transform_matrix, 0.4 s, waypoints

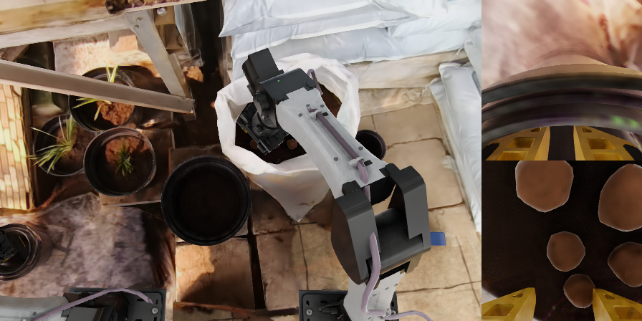R 379 -50 197, -1 19 -98, -76 -64 -12, 39. L 112 595 20, -1 1 -100, 63 -78 -1, 16. Camera 166 -21 881, 22 1 -97, 1 -100 -1
right matrix: 0.651 -0.759 -0.010 0.379 -0.743 -0.640 0.195 -0.050 -0.155 -0.119 -0.981 0.197; gripper: 0.039
left matrix: 0.778 0.628 -0.009 0.112 0.628 -0.778 0.005 0.595 -0.003 -0.010 -1.000 0.020; gripper: 0.016

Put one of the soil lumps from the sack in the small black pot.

right matrix: 0.650 -0.758 -0.052 0.371 -0.739 -0.647 0.189 -0.053 -0.177 -0.084 -0.981 0.185; gripper: 0.033
left matrix: 0.780 0.626 -0.007 0.110 0.625 -0.780 -0.023 0.589 -0.020 0.013 -1.000 0.018
